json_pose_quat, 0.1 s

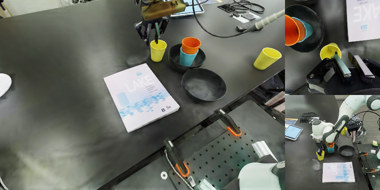R 606 -27 114, -3 -10 -99, 16 98 -10, 38. Camera 145 276 469, 51 -30 -81, -47 -88 3
{"arm": {"position": [0.606, -0.027, 0.114], "rotation": [0.009, -0.082, -0.995, 0.050], "gripper": 0.038}}

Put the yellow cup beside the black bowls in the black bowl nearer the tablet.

{"arm": {"position": [0.618, -0.031, 0.111], "rotation": [0.004, -0.088, -0.994, 0.068]}}
